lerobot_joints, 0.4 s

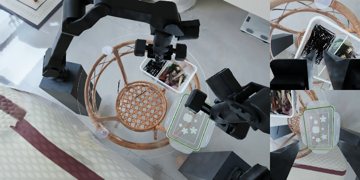R joints -15 76 60 -65 -2 63, 104 -176 130, 4 16 -99, 1 -99 -16, 86. L joints 18 123 102 -69 0 -77, 244 65 65, 1 1 -100, 40 -92 0, 17. Camera -114 -41 721, 29 17 -94, 51 -86 0
{"right_j1.pos": -14.8, "right_j2.pos": 76.3, "right_j3.pos": 60.4, "right_j4.pos": -65.1, "right_j5.pos": -2.0, "right_j6.pos": 63.4, "right_grip.pos": 100, "left_j1.pos": 18.0, "left_j2.pos": 123.4, "left_j3.pos": 102.0, "left_j4.pos": -68.8, "left_j5.pos": -0.4, "left_j6.pos": -77.5, "left_grip.pos": 19}

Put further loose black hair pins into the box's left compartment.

{"right_j1.pos": -14.8, "right_j2.pos": 76.3, "right_j3.pos": 60.4, "right_j4.pos": -65.1, "right_j5.pos": -2.0, "right_j6.pos": 63.4, "right_grip.pos": 100, "left_j1.pos": 15.7, "left_j2.pos": 114.2, "left_j3.pos": 100.6, "left_j4.pos": -76.7, "left_j5.pos": -0.3, "left_j6.pos": -82.6, "left_grip.pos": 19}
